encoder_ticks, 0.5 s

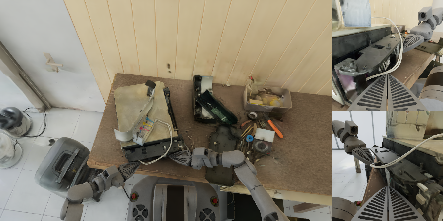R joints -58 -38 -33 -83 20 2 59, 451 31 67, 11 92 -37, 99 -12 -1, 0. L joints 104 29 -17 -105 -15 0 -56, 401 203 64, 58 -71 -39, -77 -64 2, 0. Camera 40 49 1277, 50 2 -87, 6 -100 1
1384,1619,1676,1099,2277,2075,2716,0,3236,2376,1856,852,1879,2053,1412,0

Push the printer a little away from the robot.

1404,1622,1677,1110,2282,2071,2714,0,3220,2377,1851,843,1868,2071,1416,0
